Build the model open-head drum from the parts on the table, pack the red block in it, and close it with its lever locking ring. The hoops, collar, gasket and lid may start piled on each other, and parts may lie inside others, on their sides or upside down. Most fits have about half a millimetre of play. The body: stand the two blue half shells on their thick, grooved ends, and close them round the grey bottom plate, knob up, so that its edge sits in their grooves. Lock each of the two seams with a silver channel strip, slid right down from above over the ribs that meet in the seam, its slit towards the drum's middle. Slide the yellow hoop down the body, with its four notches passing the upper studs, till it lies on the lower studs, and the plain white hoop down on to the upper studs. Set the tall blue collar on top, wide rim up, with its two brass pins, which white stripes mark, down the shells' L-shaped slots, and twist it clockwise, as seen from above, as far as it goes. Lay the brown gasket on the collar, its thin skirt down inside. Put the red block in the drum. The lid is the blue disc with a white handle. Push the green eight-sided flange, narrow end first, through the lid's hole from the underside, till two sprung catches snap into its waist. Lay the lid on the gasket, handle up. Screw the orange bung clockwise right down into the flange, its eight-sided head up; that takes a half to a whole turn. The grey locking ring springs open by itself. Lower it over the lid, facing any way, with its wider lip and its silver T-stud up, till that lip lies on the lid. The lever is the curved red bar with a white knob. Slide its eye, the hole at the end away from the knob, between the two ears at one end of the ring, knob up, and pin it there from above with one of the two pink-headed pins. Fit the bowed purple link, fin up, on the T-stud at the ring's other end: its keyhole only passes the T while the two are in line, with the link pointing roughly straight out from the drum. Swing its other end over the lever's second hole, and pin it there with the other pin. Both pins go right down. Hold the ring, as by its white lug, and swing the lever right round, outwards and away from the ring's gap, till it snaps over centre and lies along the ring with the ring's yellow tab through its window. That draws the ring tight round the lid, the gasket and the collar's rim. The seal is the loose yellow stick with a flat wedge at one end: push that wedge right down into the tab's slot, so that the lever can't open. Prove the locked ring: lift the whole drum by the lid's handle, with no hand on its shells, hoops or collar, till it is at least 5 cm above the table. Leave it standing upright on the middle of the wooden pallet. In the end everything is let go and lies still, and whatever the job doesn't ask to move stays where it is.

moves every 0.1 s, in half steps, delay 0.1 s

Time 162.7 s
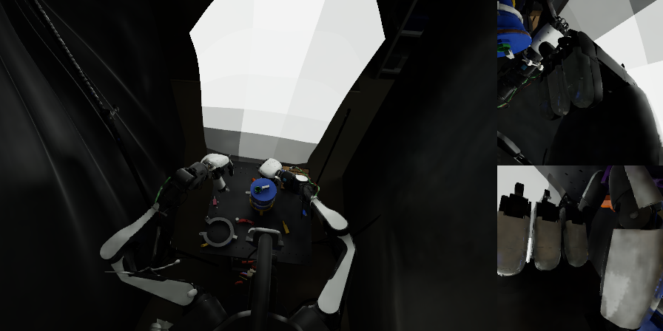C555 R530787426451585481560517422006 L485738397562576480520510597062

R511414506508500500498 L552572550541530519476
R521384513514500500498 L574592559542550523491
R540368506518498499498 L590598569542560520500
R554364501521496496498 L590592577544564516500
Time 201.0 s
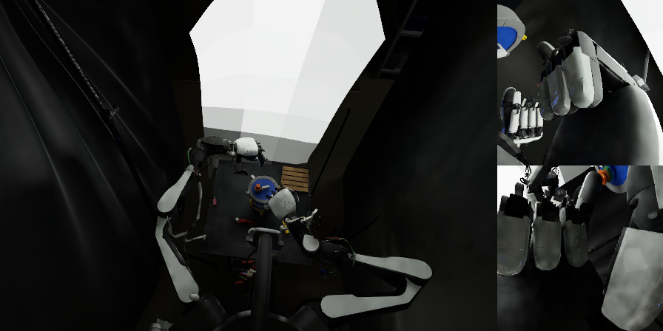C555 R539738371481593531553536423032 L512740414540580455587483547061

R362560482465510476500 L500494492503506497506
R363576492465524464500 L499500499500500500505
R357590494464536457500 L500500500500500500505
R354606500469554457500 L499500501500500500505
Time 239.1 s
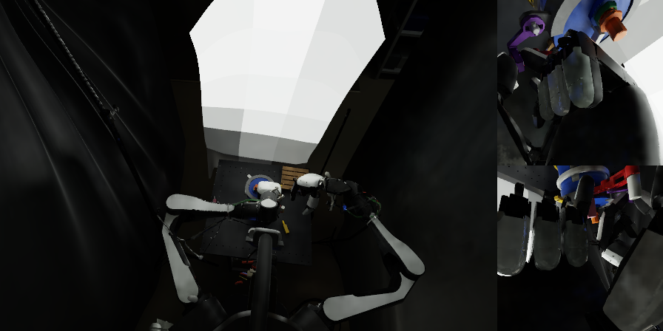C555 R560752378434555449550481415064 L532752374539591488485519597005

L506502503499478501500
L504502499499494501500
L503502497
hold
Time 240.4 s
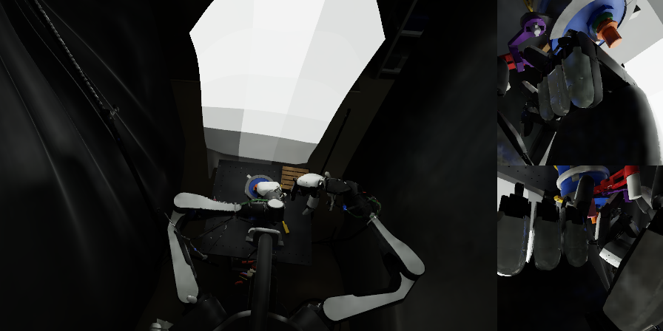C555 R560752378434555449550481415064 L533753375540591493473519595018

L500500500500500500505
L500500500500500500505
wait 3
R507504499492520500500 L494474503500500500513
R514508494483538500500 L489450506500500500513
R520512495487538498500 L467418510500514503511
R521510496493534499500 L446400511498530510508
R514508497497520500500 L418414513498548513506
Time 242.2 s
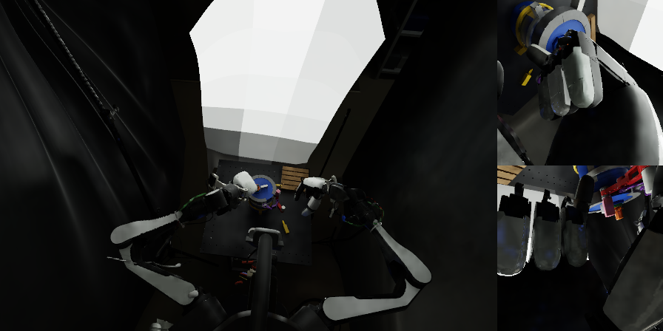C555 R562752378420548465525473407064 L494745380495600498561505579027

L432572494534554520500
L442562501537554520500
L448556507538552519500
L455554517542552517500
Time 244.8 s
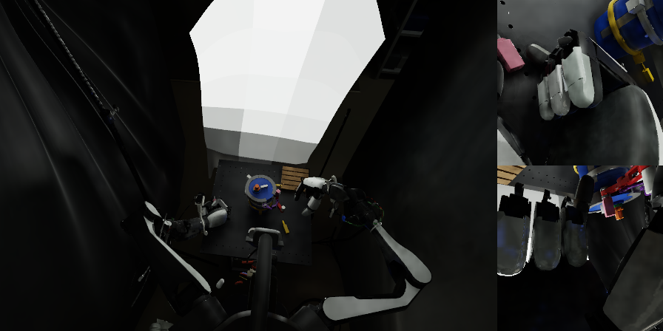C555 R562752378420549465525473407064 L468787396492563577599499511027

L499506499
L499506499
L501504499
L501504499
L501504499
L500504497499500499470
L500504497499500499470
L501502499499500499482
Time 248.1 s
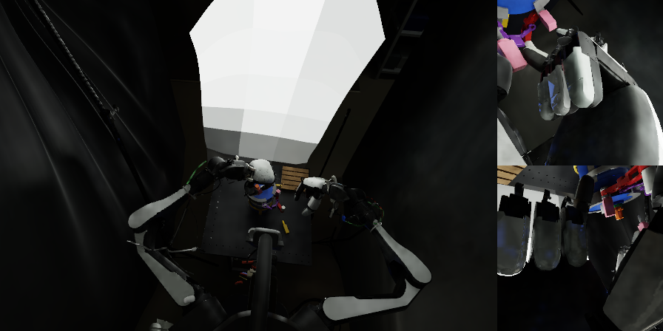C555 R562752378420549465525473407064 L519733383514592463589505545014

L592532514463508480491
L559550520480500488491
L525548520494496494491
L510538513497494497491
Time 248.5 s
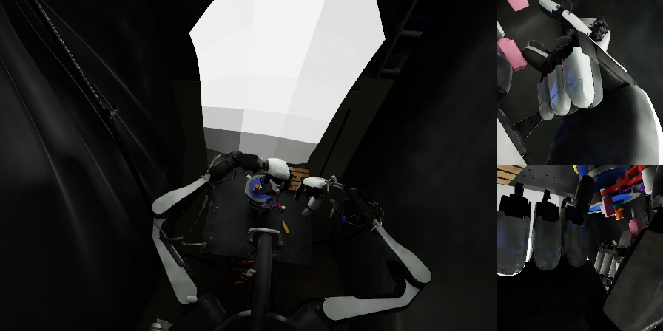C555 R562752378420549465525473407064 L536738383520579442593503536014

L501526513
L500516514
L496508513
L496502510
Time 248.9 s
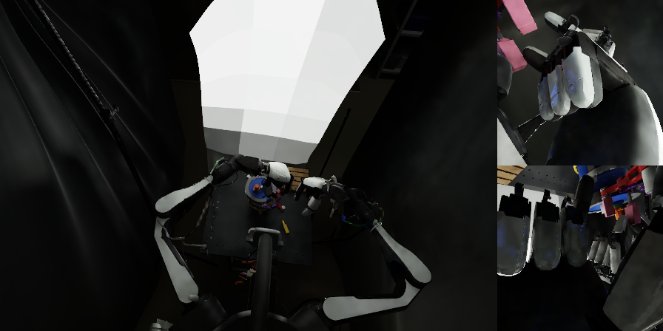C555 R562752378420549465525473407064 L537743383521578441593503537014

L496500510
L494500511
L494500511
L494500511
L496500507
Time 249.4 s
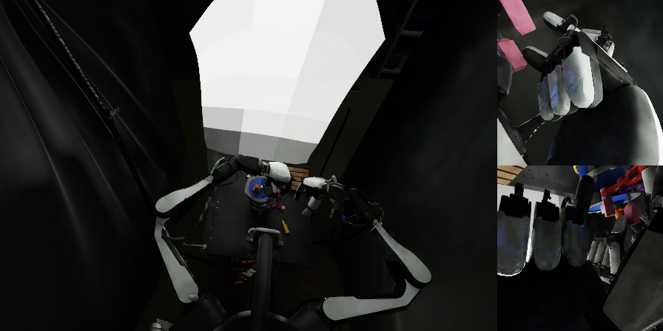C555 R562752378420549465525473407064 L537743383521578441593503537014

L497500506
L499500504
hold
hold
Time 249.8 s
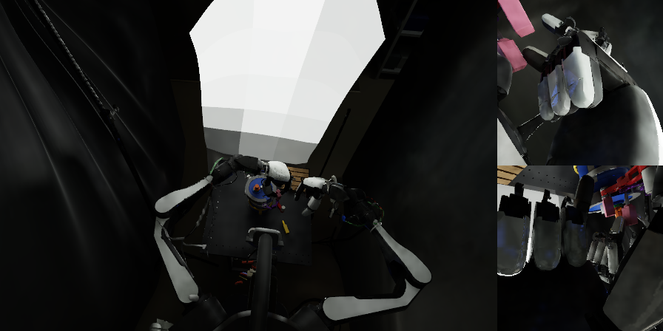C555 R562752378420549465525473407064 L537743384522578442592503538014

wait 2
L499502501
L497504503500498497491
L497510503
L499514501
L499516499
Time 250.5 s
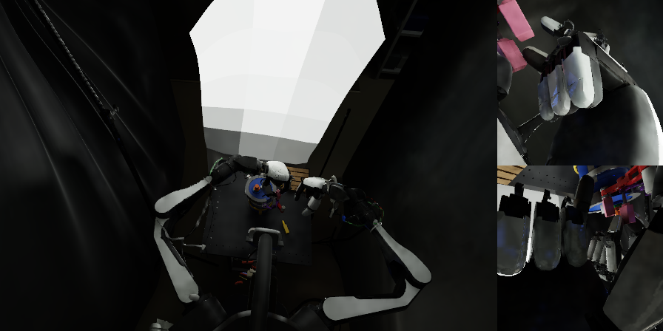C555 R562752378420549465525473407064 L536744385524578442592501539014

L501516499
L501516499
L501518499
L500518500
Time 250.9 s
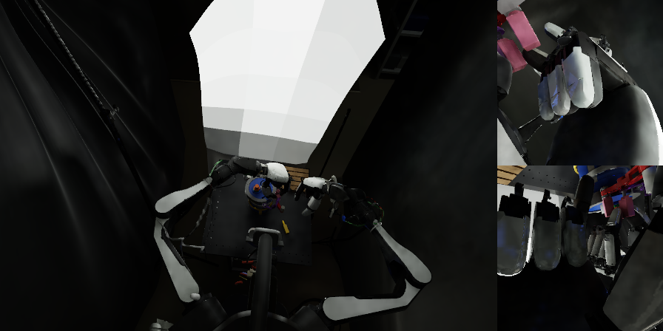C555 R562752378420549465525473407064 L536747385524577442592501540014

L500510500
hold
hold
hold
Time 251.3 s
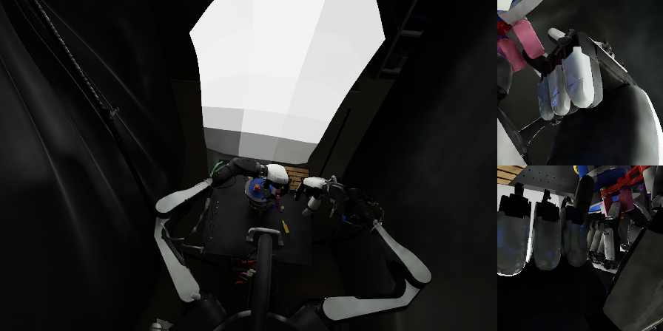C555 R562752378420549465525473407064 L536749384524578442592501539014

L500500500500502500521
L500500500500502500521
L500500500501500501516
L501500499500500500510
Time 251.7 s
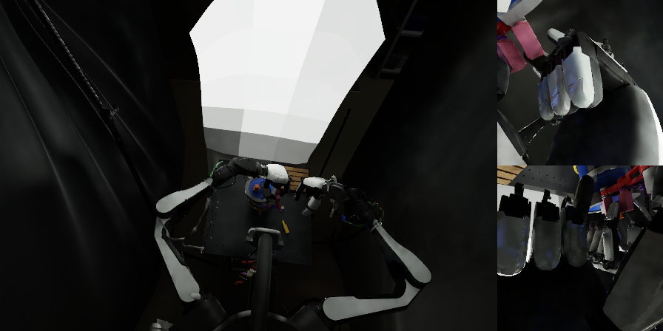C555 R562752378420549465525473407064 L536749385524578442592501539019

L501500499500502500507
L500500500500500500506
L501500499500500500505
L500500500500500500505
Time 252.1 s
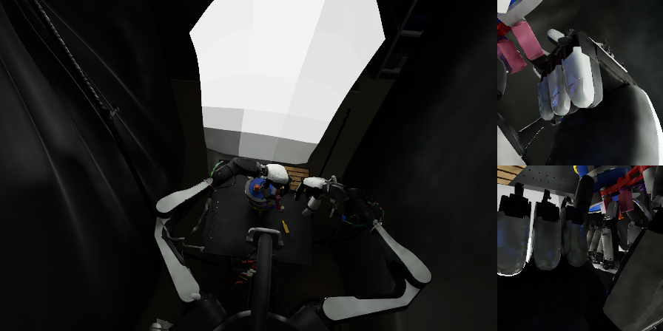C555 R562752378420549465525473407064 L536749385524578442592501539023

L500500500500500500505
R500500500500500500466 L496476507500500500507
R500500500500500500466 L493452515500502500507
R487482510494498491476 L467434546506494500506
R474464520487496484491 L440434573507484501505
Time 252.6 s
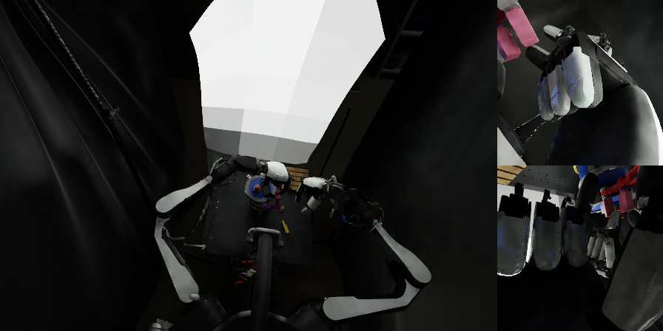C555 R562753377420549464524471407040 L535744386523578441592502538025

R455450519492498466500 L409456592504476501505
R440446514496502453500 L389480604501474499505
R441450499515510444500 L383510604497472497505
R438452494527516445500 L384530599492470494505
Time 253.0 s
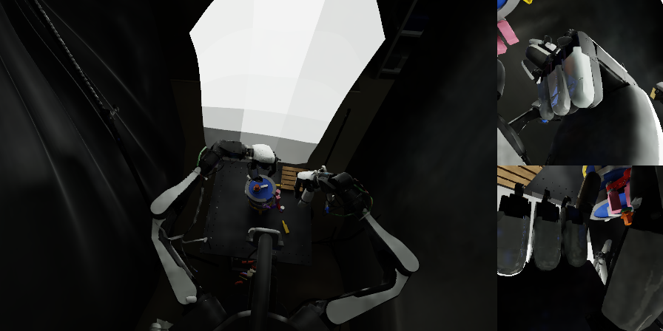C555 R557746381431564467509461408036 L521736402531579448587500550025

R435464477547516454500 L413560577493472496505
R431474464557514464500 L434582559496474499500
R442508453545504478500 L473576521496486501500
R461540452528498486500 L500556494
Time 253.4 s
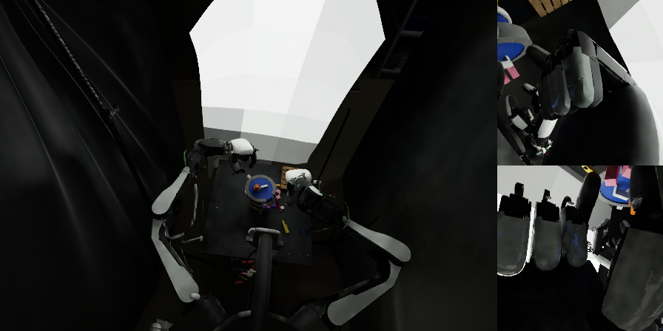C555 R546738379447585500486491401036 L504747417541577452576499565026

R481550466510496493500 L511528489
R499542484503496494500 L509508492
R503522497
R503508500
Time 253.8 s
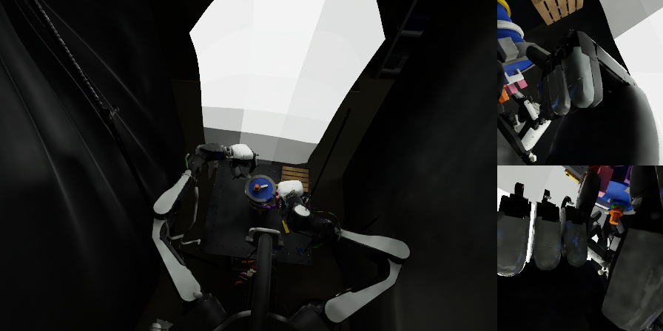C555 R542746373451587506487500401036 L505753415541576450577501564026

hold
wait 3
R500508500 L503508497
R499516501 L506516494
R500518500 L506518494
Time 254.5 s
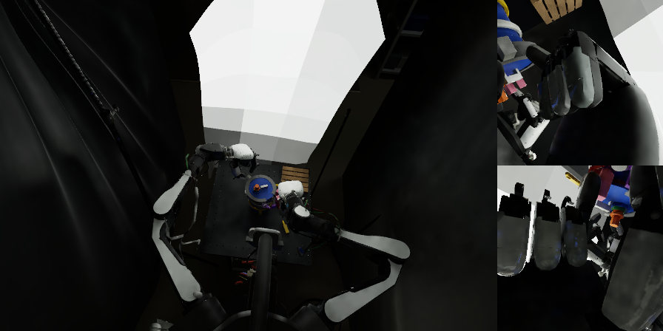C555 R542747374451587507487500401035 L506753415542576451577500564026

R500512500 L503514494
R500510500 L503512497
R499512501 L504512496
R499516501 L504516493
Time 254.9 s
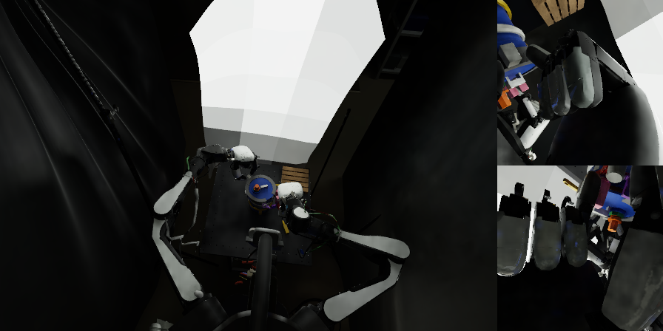C555 R542750374451587507488500401035 L507755414542576451576500564026

R500516500 L504516493
R500510500 L504510496
L501506499
hold
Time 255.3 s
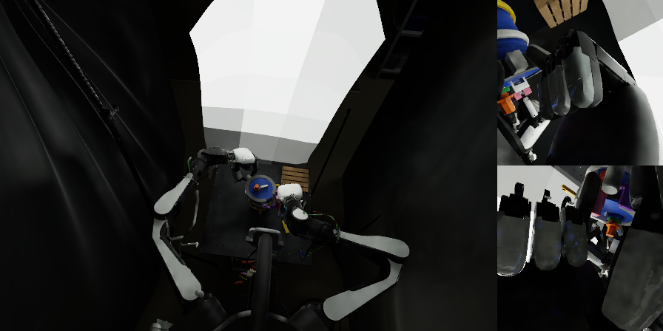C555 R542752373451587506488500401035 L507757413541576451577500564026

hold
R499500501499500501466 L500502500500500500472
R500500503499500501466 L500502500500500500472
R500498503500500500479 L499502499500500500483
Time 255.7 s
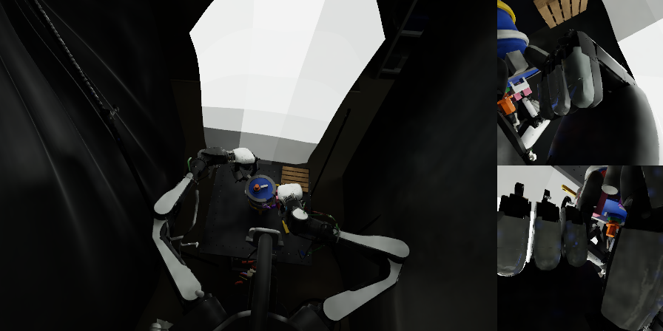C555 R542752374451587506488500401018 L507757414542576451577500564016

R500498500500500500492 L499500499500500500493
R500500500500500500492 L500500500501500501493
R500500500500500500492 L500500500501500501493
hold
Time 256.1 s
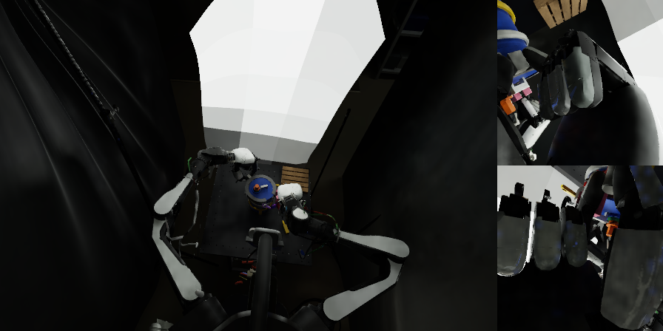C555 R542752374451587506488500401013 L507757413542576451576500565012

hold
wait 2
R511494500500492500492 L503498497
R523488500501482501492 L506494497
R533492502500480503492 L507496496
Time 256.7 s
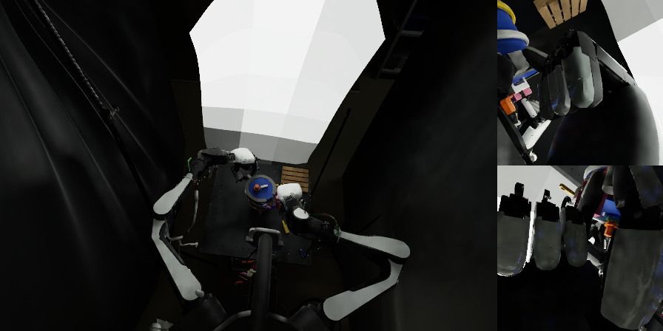C555 R543752374451587503493500400013 L507757413541577451576500565012

R540496509500482503492 L507498496
R537496512501482501492 L506498497
R537496515501482501492 L504498499
R534496517501482501492 L504500496
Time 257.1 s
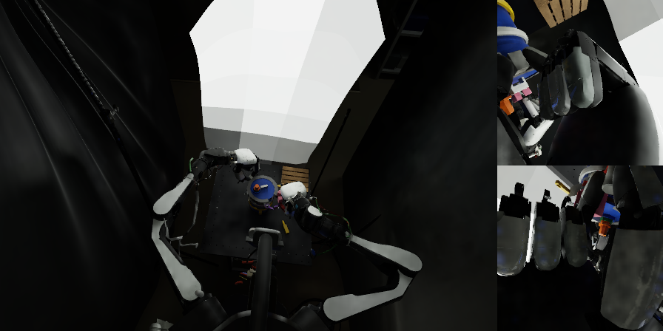C555 R547752374451587494509499400013 L509757412541577451576500565012

R532496519501484504492 L501504496
R528496523501484504492 L500504494
R525496526501482501492 L503502494
R518496530501482501492
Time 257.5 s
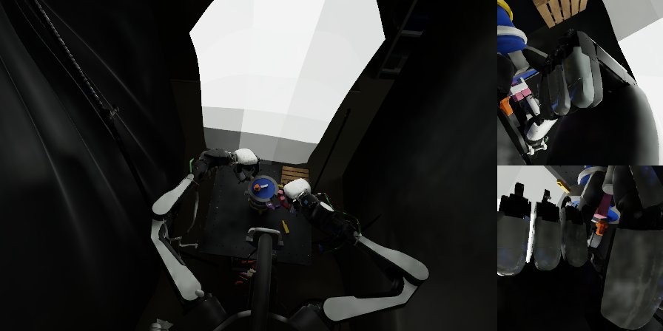C555 R552752377452587487524499403013 L510757412542577452575500566012

R512496530501482504492 L501500499
R508496531501480504492
R507498533500480503492
R504498535500482503492
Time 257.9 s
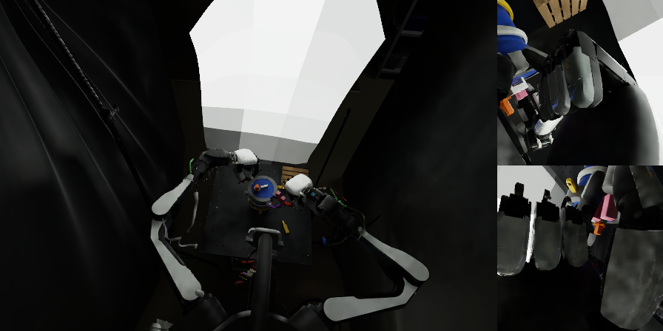C555 R554752381455587480539499408013 L510757412542577452576500566012

R501498535500482503492
R498498535500482503492
R494500534500482503492
R491500534499482501492
